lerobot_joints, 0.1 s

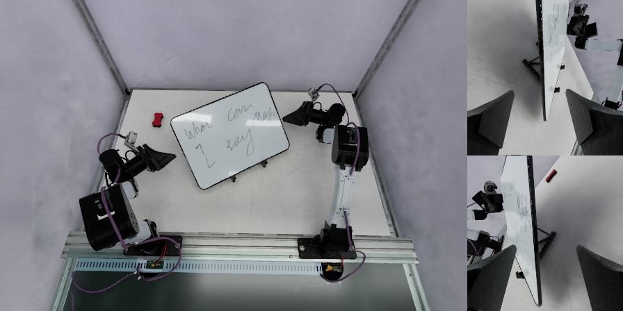R joints -7 143 88 73 -81 65, 506 -193 107, 26 96 4, 66 -14 -74, 83. L joints 26 77 19 43 69 -35, 295 267 139, 72 -69 -9, -40 -52 75, 71. Camera -173 23 949, 50 0 -86, 1 -100 0
{"right_j1.pos": -7.2, "right_j2.pos": 143.3, "right_j3.pos": 87.7, "right_j4.pos": 73.4, "right_j5.pos": -81.1, "right_j6.pos": 65.1, "right_grip.pos": 95, "left_j1.pos": 26.0, "left_j2.pos": 77.4, "left_j3.pos": 19.3, "left_j4.pos": 43.2, "left_j5.pos": 69.2, "left_j6.pos": -34.9, "left_grip.pos": 82}

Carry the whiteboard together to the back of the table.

{"right_j1.pos": -7.1, "right_j2.pos": 142.4, "right_j3.pos": 88.0, "right_j4.pos": 73.9, "right_j5.pos": -80.6, "right_j6.pos": 65.3, "right_grip.pos": 96, "left_j1.pos": 23.7, "left_j2.pos": 76.4, "left_j3.pos": 17.3, "left_j4.pos": 48.0, "left_j5.pos": 66.0, "left_j6.pos": -39.8, "left_grip.pos": 83}
